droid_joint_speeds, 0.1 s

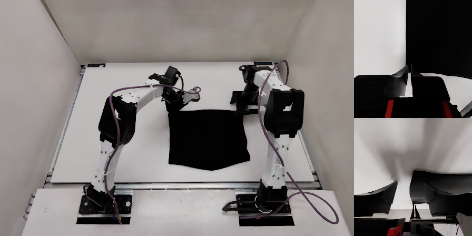R joints 1 132 106 -66 -1 91, 440 -262 16, -1 1 -100, -100 1 1, 75. L joints -29 132 109 -48 20 49, 424 29 32, 11 -45 -88, -99 -15 -5, 9. Camera -126 22 859, 52 1 -85, 0 -100 -1

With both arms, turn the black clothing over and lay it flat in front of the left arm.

[-0.01, 0.06, 0.04, -0.03, -0.03, 0.00, 0.12, 0.00, 0.01, 0.01, 0.00, 0.00, 0.00, 1.00]
